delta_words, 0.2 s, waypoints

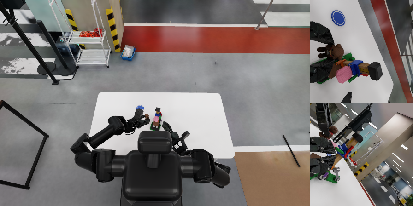R 85 1261 622, -47 1 88, 65 67 35, 3. L -57 1255 661, 46 65 60, 79 1 -61, 36. Camera 1384, 1 84 54, 100 -1 0

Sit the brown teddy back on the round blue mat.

R left 3 down 18 near 5 tipaway 2 ccw 4 tipright 9 close 1 L left 16 down 3 away 22 cw 2 close 36
